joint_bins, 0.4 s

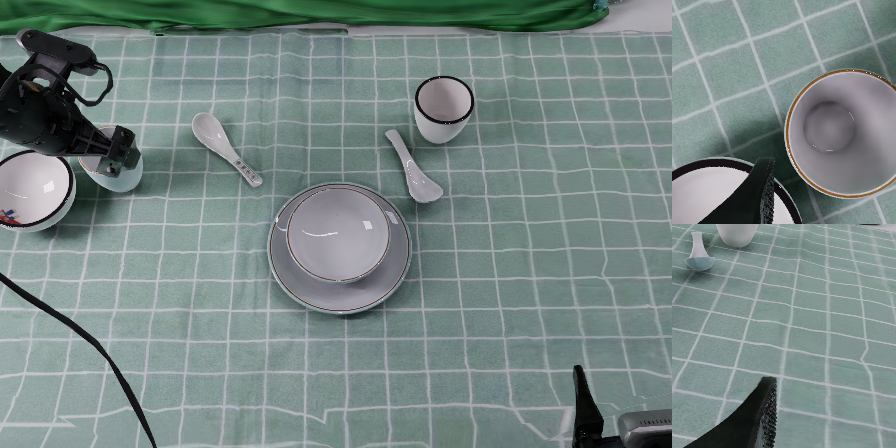R joints 2 2 1 -6 18 -8, 171 -284 134, 93 5 -37, 12 -98 17, 99. L joints 4 103 -78 -11 49 32, 426 295 123, 35 -13 -93, -36 -93 0, 98. Camera 22 1 761, 43 1 -90, 3 -100 0

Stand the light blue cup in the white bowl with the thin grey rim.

128 128 128 128 128 128 255 129 129 127 127 129 129 255
